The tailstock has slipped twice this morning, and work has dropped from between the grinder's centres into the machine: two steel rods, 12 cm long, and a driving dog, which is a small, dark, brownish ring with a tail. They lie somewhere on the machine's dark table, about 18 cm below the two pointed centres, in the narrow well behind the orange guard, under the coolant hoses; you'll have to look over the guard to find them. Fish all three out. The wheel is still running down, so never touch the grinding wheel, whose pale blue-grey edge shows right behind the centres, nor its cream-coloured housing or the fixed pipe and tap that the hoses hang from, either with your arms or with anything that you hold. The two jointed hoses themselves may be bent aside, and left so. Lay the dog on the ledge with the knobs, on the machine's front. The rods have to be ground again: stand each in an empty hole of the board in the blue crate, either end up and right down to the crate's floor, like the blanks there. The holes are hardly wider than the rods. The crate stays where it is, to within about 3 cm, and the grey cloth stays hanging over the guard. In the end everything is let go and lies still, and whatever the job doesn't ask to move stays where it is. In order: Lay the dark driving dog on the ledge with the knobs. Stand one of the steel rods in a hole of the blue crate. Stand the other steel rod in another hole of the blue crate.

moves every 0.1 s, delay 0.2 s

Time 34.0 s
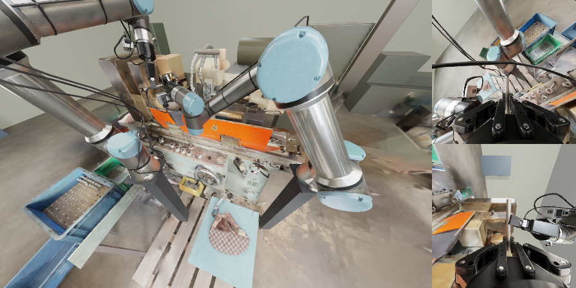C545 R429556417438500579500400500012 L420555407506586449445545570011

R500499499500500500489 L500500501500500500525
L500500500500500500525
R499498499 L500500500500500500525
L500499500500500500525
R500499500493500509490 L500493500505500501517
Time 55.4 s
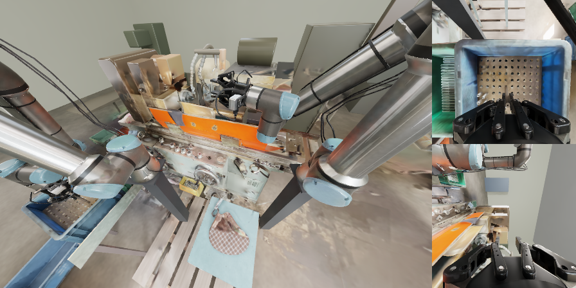C545 R494549385424500565500400500044 L287676319499600501463500407012

L501501499
L501502500
L500503500
L500503501
L500504501
L500504501
L501503501
L502502501
L503502500
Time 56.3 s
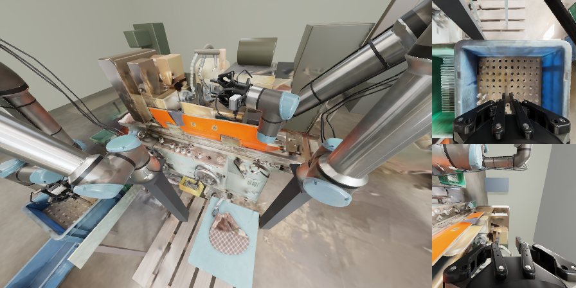C545 R494549385424500565500400500044 L287676319498600501463500407012

L503501500
L503501499
L502500499
L502500499
L501500499
L500500499
L499500500
hold
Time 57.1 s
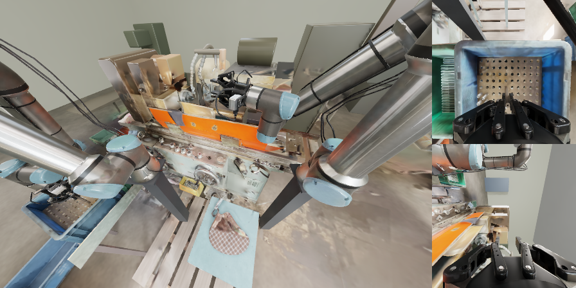C545 R494549385424500565500400500044 L287676319499600501463500407012

L498500501
L498500502
L498500502
L498500503
L499501503
L499501502
L500502502
L500503501
L501503501
L502503501
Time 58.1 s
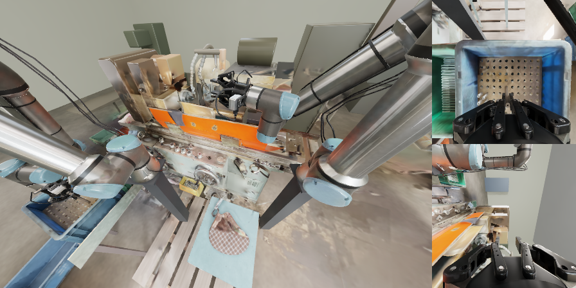C545 R494549385424500565500400500044 L287676319499600501463500407012

L502503500
L502504500
L502504499
L500504500
L500504500
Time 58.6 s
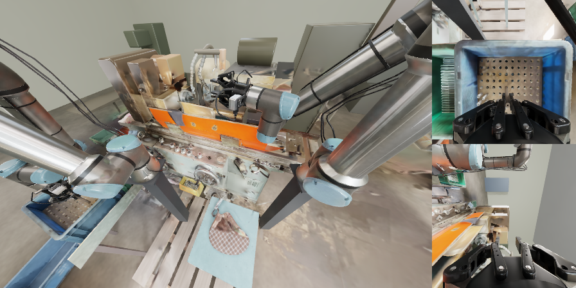C545 R494549385424500565500400500044 L287676319499600500463500407012

L500504500
L499504500
L499503500
L499503501
L499502501
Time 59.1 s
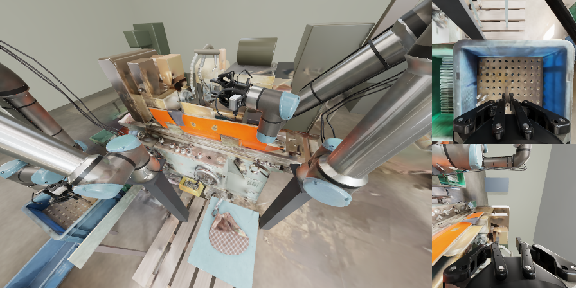C545 R494549385424500565500400500044 L288677319499600500463500407012

L499503501
L499503501
L500503501
L500503501
L500503500
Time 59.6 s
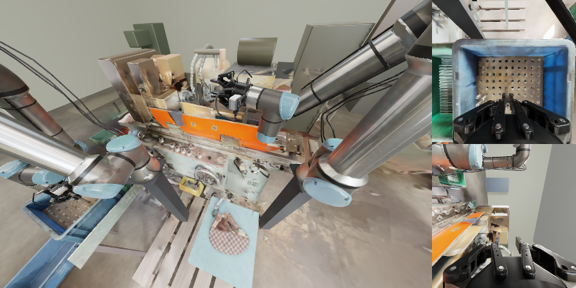C545 R494549385424500565500400500044 L287678319499600500463500407012

L500503500
L500503500
L500503500
L500503500
L500503500
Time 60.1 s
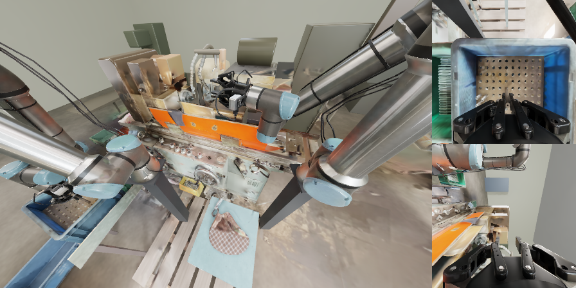C545 R494549385424500565500400500044 L287679319499600500463500407012

L500503500
L500503500
L500503500
L500502500
hold
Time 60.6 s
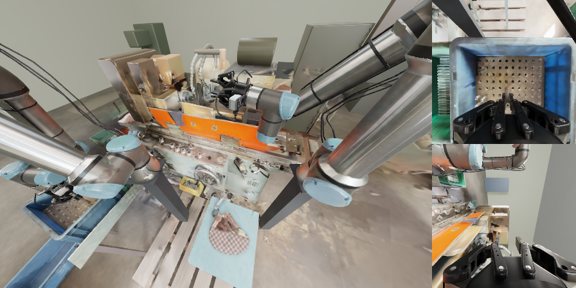C545 R494549385424500565500400500044 L287680319499600500463500407012

L500502500
L500502500
L500502500
L500503500
L500503500
L500502500
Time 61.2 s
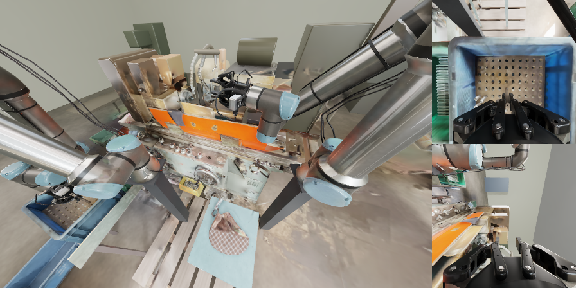C545 R494549385424500565500400500044 L287680319499600500463500407012

L500502500
L500502500
hold
L500502500
hold
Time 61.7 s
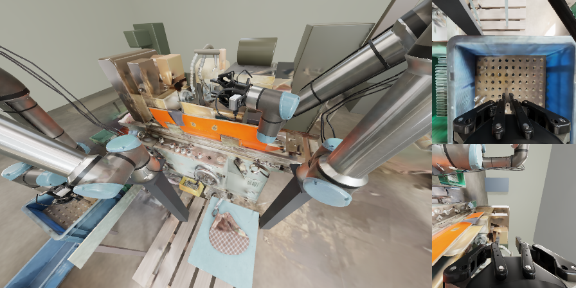C545 R494549385424500565500400500044 L287681319499600501463500407012

L500502500
hold
L500502500
hold
L500502500
